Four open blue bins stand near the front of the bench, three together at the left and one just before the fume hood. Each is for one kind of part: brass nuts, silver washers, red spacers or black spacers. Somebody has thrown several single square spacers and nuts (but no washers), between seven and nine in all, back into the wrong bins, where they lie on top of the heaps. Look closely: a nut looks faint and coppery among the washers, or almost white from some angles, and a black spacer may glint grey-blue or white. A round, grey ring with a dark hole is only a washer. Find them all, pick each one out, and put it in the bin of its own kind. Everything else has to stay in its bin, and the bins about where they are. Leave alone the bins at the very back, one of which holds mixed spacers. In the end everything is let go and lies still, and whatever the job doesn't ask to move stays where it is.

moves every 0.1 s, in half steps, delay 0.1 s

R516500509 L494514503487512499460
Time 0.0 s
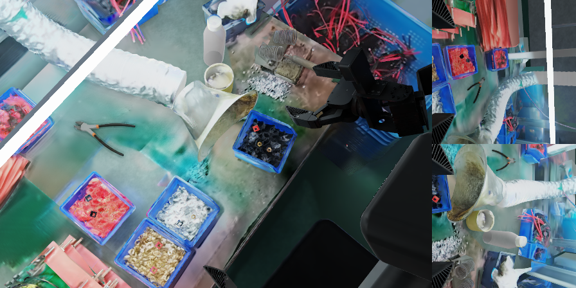C570 R539726362433558546557500582108e651708302 L479724264439525575578502562109e569675157

R529500519 L489528506476524499460
R558502537 L480528506469532501460e395506446
R577502547e580430493 L478532506463536501460e376508448
R590506556e583422487 L478532509462538503460
R593510553 L475532509465536503460
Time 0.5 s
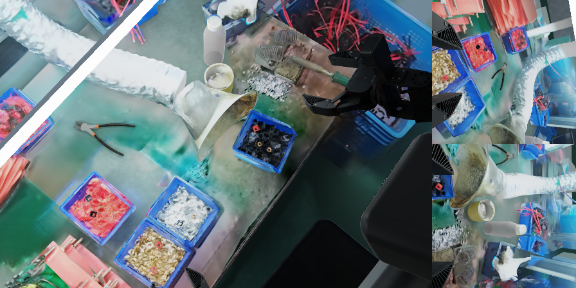C570 R551725371432557545556501583108e662700301 L476734265462549578592514536050e548676150

R577508544 L475532509465538503472
R561506535 L474532511463538501485
R532504519 L472532510463536501494
R517504511 L471532508465536503500
R504502501e510486504 L472534507463538501500
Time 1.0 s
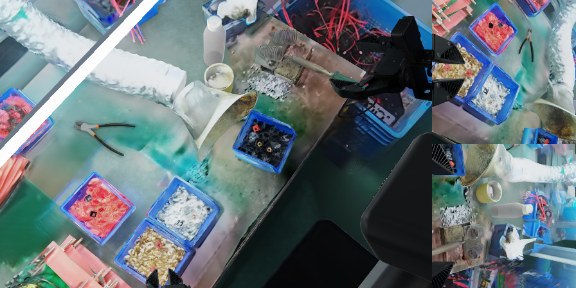C570 R563726378433558546557500582108e670690297 L471744267487573567598519498022e514677151

Re512484505 L473538508462538500500e335452551
R503502500 L473538508463536501500
L479534511468534503500
L480522501477522501500
L474518498479520502500
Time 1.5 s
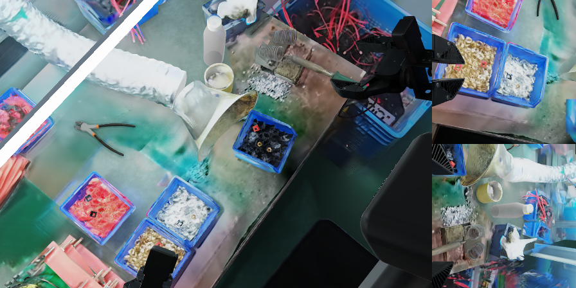C570 R563726378433558546557500582108e672688298 L467753268504590544593513465022e481669165

L482516502483516501500
L482522511477524501500
Re510486507 L481530512470530500500
Re510484510 L484532515470530500500
L486518512483518501500
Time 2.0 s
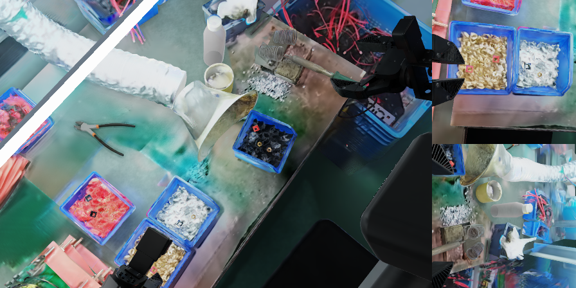C570 R563726378433558546557500582108e672688298 L463760268512597520582501443022e475676175

L493508507493508499500
L496502502
hold
hold
hold
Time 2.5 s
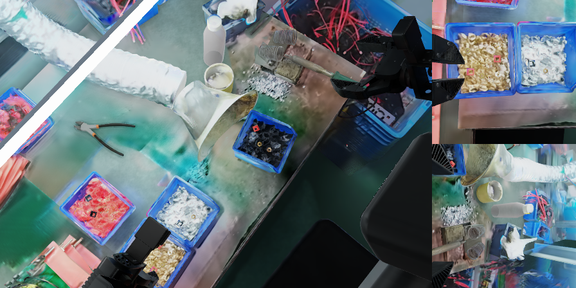C570 R563726378433558546557500582108e673687299 L462760268513598516581499441022e472678181

hold
Le485476505
Le472450510
L491496497e467434513
L493496499e465430517
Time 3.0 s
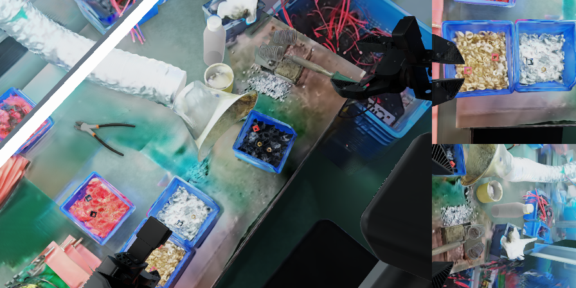C570 R563726378433558546557500582108e673687299 L464761269514598516580498440022e469673182

L490498496e467424518
L484498494502494504500e468416520
L490498493501492501500e467406527
L490498493501494501500e463390537
L487498491501492501500e462372547
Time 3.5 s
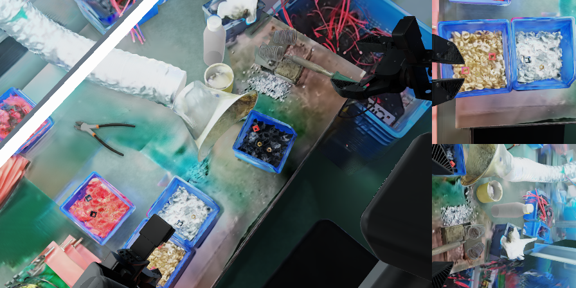C570 R563726378433558546557500582108e673687299 L464761270514598516578499438022e464665186

L485496489500490503500e461354557
L481496485500490503500e460338567
L475494480499488504500e462332571
L469494474499486504500e468338563
L461492469497484506500e472346556
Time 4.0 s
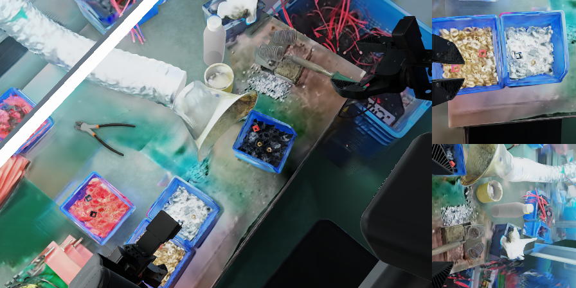C570 R563726378433558546557500582108e673687299 L468762273517597516575498434022e462660190

L453490465499482507500e478354548
L448490460497480509500e480362539
L442488457497478509500e486372530
L437488456496476510500e490382523
L435486456496476510500e492394517
